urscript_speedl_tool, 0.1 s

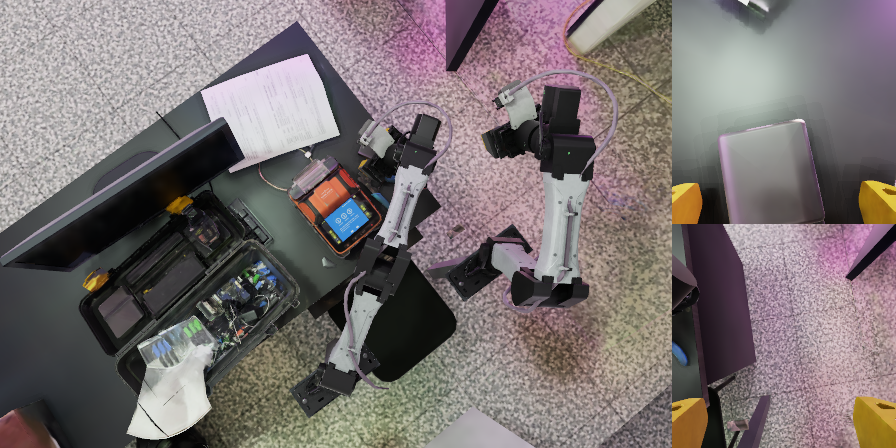R 343 1155 325, -24 87 42, 87 0 49, 64. L 96 1406 334, -47 82 32, 57 1 82, 70. Camera 1429, 0 99 11, 100 0 0

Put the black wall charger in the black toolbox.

speedl(in_tool([0.000, 0.000, 0.000, 0.00, 0.00, 0.00]), a=5) # right
rq_move(83) # right
speedl(in_tool([0.000, 0.008, 0.018, -0.04, 0.02, -0.04]), a=5) # left
rq_move(66) # left
